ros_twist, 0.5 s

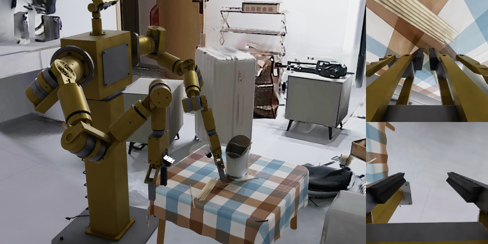R 424 -461 219, -3 0 -100, 2 -100 0, 91. L 520 66 40, 25 3 -97, -44 89 -9, 12. Camera 934 -1617 943, -32 88 -34, 94 34 0

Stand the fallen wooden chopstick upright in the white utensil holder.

right_twist: {linear: {x: 0.000, y: 0.000, z: 0.000}, angular: {x: 0.00, y: 0.00, z: 0.00}}
right_gripper: {position: 0.091}
left_twist: {linear: {x: 0.010, y: 0.003, z: -0.037}, angular: {x: 0.00, y: 0.00, z: 0.00}}
left_gripper: {position: 0.014}
